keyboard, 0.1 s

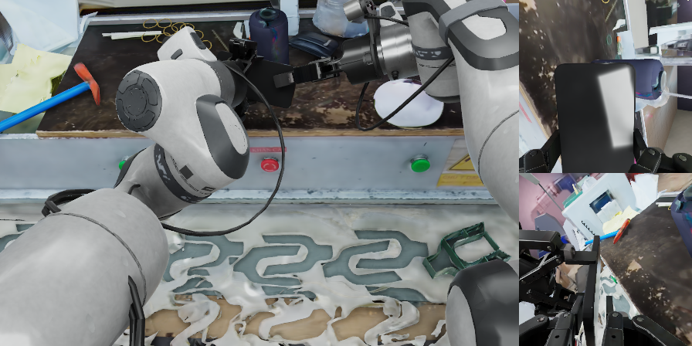R 2 557 641, -93 35 14, 33 57 75, 27. L -54 564 655, 33 57 75, 23 -82 53, 74. Camera 1031, -6 79 61, 100 8 0

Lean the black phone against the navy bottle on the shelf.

R> a1 s1 x27 L> x40
